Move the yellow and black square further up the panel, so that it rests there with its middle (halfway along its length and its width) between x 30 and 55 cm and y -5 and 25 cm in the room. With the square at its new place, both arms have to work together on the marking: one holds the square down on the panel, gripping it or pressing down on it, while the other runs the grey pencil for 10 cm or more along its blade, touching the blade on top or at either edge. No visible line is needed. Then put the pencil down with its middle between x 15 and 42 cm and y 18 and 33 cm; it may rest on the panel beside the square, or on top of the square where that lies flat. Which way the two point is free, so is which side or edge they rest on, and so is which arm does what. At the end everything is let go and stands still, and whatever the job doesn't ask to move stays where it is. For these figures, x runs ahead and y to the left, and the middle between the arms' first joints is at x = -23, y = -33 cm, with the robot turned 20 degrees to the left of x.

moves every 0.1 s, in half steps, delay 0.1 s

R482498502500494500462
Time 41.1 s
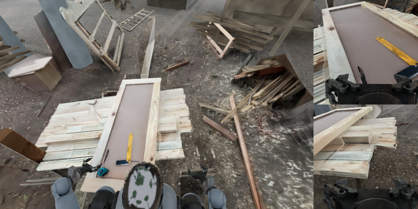C549 R577786342480557580597501523104e571743193 L387790352537557573590497456104e407766223

R463494505498488498462
R425490509496476498471
R398486513496468498490e584478526
R378486515498460496500e606478546
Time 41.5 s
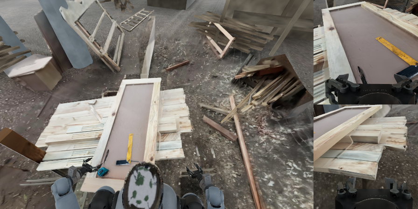C549 R567786343472559576594501534067e578743196 L387790352537557573590497456104e407766223

R370492512496458496500
R368494516494458495500
R370492520496458496500e619510623
R370494520498458496500e619502647
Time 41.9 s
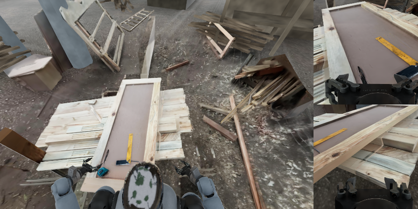C549 R541784346454562563581500559066e599742212 L387790352537557573590497456104e407766223

R372502517496458496500
R374506517496458496500
R380510519497458492500e580460728
R382514519497458492500e543462733
